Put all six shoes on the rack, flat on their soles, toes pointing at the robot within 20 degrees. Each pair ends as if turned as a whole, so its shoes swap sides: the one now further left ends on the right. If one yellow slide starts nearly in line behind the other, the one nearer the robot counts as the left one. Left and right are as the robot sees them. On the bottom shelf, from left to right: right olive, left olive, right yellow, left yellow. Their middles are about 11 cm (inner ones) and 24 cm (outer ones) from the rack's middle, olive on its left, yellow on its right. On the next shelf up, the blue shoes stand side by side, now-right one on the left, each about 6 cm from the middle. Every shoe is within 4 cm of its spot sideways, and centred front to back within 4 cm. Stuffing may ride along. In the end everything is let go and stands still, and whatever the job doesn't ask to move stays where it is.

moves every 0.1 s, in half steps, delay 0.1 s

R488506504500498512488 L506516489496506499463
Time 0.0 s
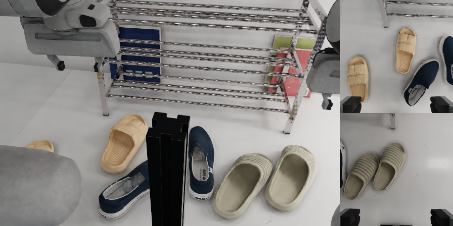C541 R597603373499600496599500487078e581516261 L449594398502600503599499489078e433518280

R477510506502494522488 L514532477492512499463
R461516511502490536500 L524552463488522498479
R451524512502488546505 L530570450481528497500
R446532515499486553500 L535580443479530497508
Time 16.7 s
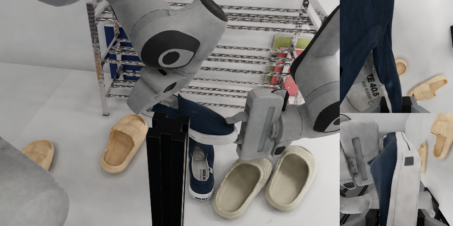C541 R533621376401500483500600499034e582517326 L490617392456589513442483420011e440509312

R500500502500500500466
R500500502500500500466
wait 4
L500500500500500500530
L500500500500500500530
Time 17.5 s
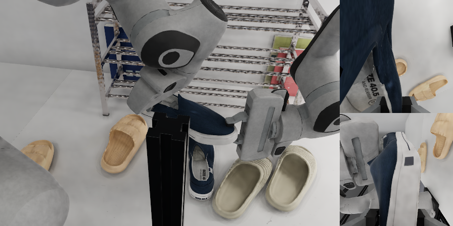C541 R533621376401500483500600498034e582517326 L490617392456589513442483420014e440509312

L500500500500500500527
L500500500500500500505
hold
hold
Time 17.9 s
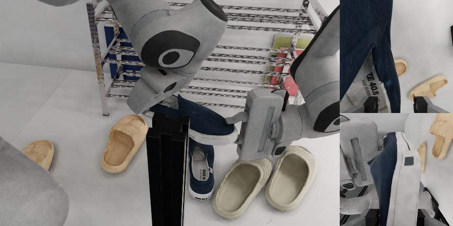C541 R533621376401500483501600498034e582517326 L490617392456589513442483420039e440509312

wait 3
L500470500
L500440500
L486422500500488500500
L472414501500478500500
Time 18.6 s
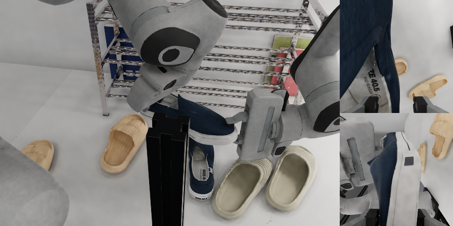C541 R533621376401500483501600498034e582517326 L490612392457589513443484419039e438510309

R499488516502512502490 L455436499502464498540
R499478531506522501490 L443464501502454498540
R500470547508536499490 L437490500502446498524
R501466553510544496490 L435506499502442498500
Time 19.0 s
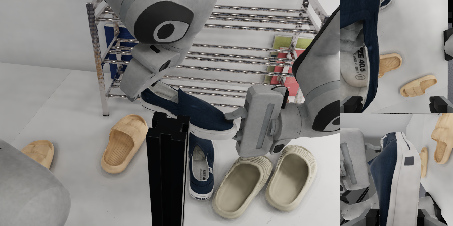C541 R532619381400499492499600500034e583516324 L483604393457590507459487410080e435510304

R500464551509548494490 L437516496502442498500
R500464547507550493490 L438522492502442498500
R502470546505550491490 L439526490502442498500
R504476548505550491490 L443530487504442499500
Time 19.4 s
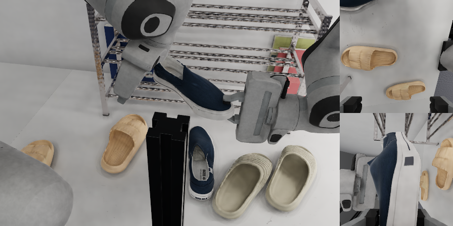C541 R532613393402501518502600505034e584513317 L474607393459591496486490402077e435510304

R504486550505550491490 L447534487504442499500
R507496552507550491490 L453540488504442501500
R507506556507550493490 L458548489504442501500
R508514558509550492490 L462556492504442501500
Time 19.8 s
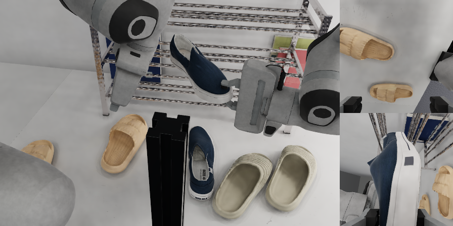C541 R533610403411502545505600507034e585512311 L467612391461591487514492401077e435510304

R508520561509548494490 L468566493502442502500
R509526565509548494490 L471574495502442502500
R508532574507544495490 L477584496500442502500
R506540582503540495490 L479590497499442504500
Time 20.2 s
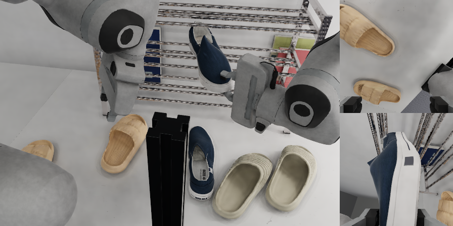C541 R534609412426498567506599511034e583512312 L462619389466592480541495409077e437510307

R503540593499534496490 L483596497497440505500
R503536603496530499490 L485598496497440505500
R504528611494522501490 L487602496495440505500
R502526609490516504490 L487602496495442507500
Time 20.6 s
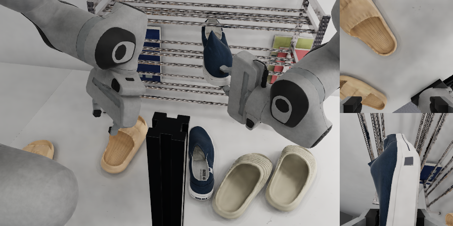C541 R536611424438496579506599509034e579514318 L459631388472592472566497425077e439509315

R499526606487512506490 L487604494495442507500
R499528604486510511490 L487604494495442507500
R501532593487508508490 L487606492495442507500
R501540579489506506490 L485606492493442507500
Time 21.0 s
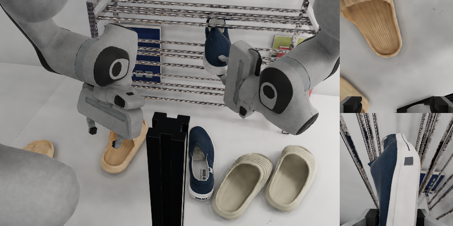C541 R535611436443496582501600506034e576517325 L458644387480592465584498446077e442510327

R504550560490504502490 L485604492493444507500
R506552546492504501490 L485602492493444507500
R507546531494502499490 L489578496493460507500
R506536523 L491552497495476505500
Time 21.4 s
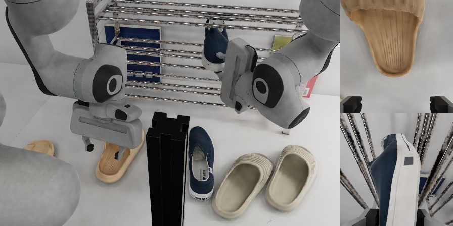C541 R535614442444497583500600503034e574519330 L456656385489591460595499470077e444513338

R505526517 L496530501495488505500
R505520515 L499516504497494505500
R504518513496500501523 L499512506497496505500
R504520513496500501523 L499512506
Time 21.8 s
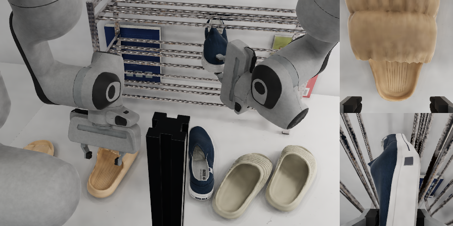C541 R536615443444498583500600503034e573520331 L455659385489591459596499474077e445514342

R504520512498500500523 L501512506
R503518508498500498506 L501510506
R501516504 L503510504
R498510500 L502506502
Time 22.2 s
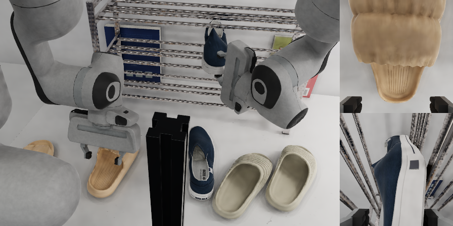C541 R536617444445498583500600502056e573521333 L455660385489590458597500475077e445515344

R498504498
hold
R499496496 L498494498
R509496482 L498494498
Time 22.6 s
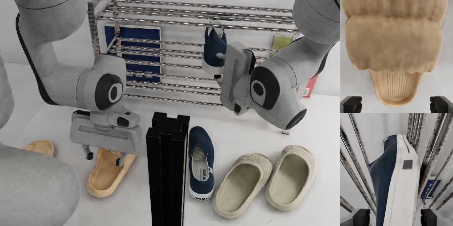C541 R536618445444499583500600502056e573522334 L456661386489590457597500475077e446515345

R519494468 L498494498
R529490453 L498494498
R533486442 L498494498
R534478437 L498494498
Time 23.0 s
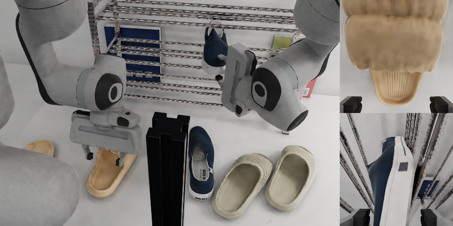C541 R538620443445500584501600500056e573521333 L456661385489590457597500475077e446515345

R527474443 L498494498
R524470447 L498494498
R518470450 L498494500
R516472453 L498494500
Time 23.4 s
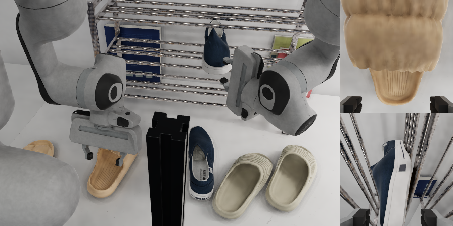C541 R541618439445500584500600500056e575519330 L455661385488589457597500474077e446515345

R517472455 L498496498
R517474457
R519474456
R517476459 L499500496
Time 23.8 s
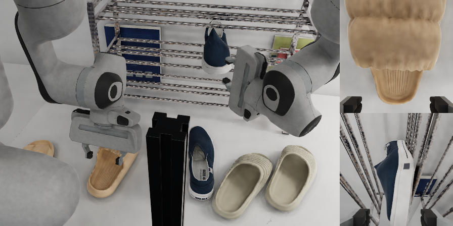C541 R542617436445500584500600500056e576518327 L455660386488590457597500474077e445515345

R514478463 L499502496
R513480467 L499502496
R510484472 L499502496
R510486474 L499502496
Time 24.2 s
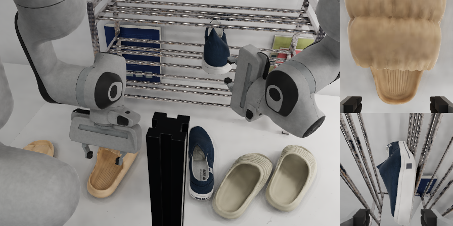C541 R542616435445500584500600500056e577517326 L455660386488590457597500474077e445515345

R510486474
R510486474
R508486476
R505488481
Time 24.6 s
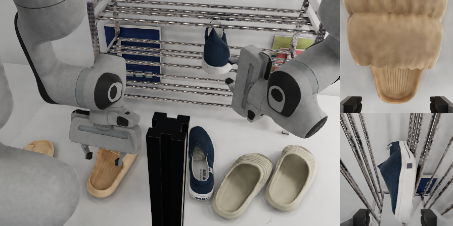C541 R543615433444500583500600501056e578516324 L455660385488589457597500474077e445515345

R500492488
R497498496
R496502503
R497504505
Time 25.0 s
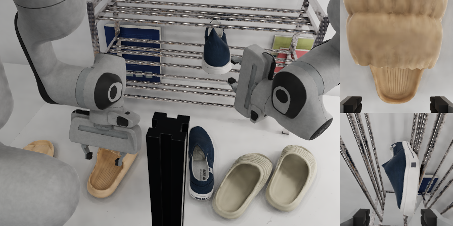C541 R544613431444499583500600502056e579515322 L455660385488589457597500474077e445515345

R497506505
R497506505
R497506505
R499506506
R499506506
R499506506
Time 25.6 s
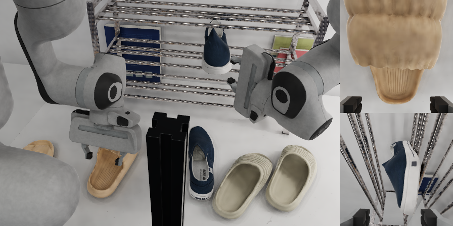C541 R544613431444499583500600502056e579515322 L455660385488590457597500474077e445515344

R499506506
R508512488496490499496 L495498483496500501500
R520516472493480495500 L490498465492500501500
R534520452489470494500 L484496442486500502500
R546522435485466494500 L482492428482498503500
